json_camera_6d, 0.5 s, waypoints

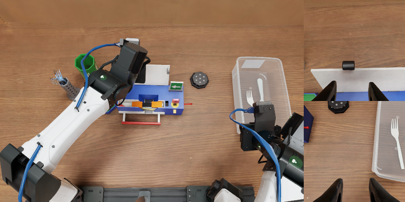R 291 79 660, -4 -24 97, 100 -9 2, 29. L -64 -121 722, 7 -40 91, 100 7 -4, 35. Camera 861, -1 -35 -94
{"right": {"position": [0.291, 0.079, 0.660], "rotation": [-0.081, -0.966, -0.244, 0.996, -0.089, 0.023], "gripper": 0.029}, "left": {"position": [-0.064, -0.121, 0.722], "rotation": [0.043, -0.912, -0.407, 0.997, 0.066, -0.043], "gripper": 0.035}}

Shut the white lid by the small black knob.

{"right": {"position": [0.291, 0.079, 0.660], "rotation": [-0.081, -0.967, -0.243, 0.996, -0.090, 0.024], "gripper": 0.030}, "left": {"position": [-0.069, -0.121, 0.731], "rotation": [0.012, -0.909, -0.417, 0.999, 0.026, -0.027], "gripper": 0.035}}
